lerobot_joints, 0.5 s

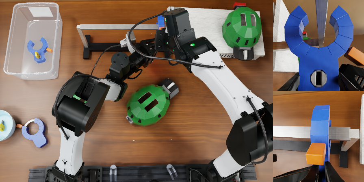R joints 22 102 84 -29 6 20, 461 -72 190, 65 17 -74, 6 -98 -17, 10. L joints -26 125 56 71 23 -86, 455 -57 152, 64 -77 4, -7 -1 100, 42. Camera 30 32 894, 31 -1 -95, -2 -100 0
{"right_j1.pos": 22.0, "right_j2.pos": 102.4, "right_j3.pos": 84.1, "right_j4.pos": -28.5, "right_j5.pos": 6.4, "right_j6.pos": 19.8, "right_grip.pos": 10, "left_j1.pos": -25.6, "left_j2.pos": 125.2, "left_j3.pos": 56.0, "left_j4.pos": 71.3, "left_j5.pos": 23.2, "left_j6.pos": -85.9, "left_grip.pos": 45}

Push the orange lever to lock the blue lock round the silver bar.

{"right_j1.pos": 21.2, "right_j2.pos": 105.7, "right_j3.pos": 92.5, "right_j4.pos": -33.0, "right_j5.pos": 5.4, "right_j6.pos": 18.9, "right_grip.pos": 10, "left_j1.pos": -25.5, "left_j2.pos": 125.4, "left_j3.pos": 55.7, "left_j4.pos": 72.5, "left_j5.pos": 23.7, "left_j6.pos": -86.1, "left_grip.pos": 0}
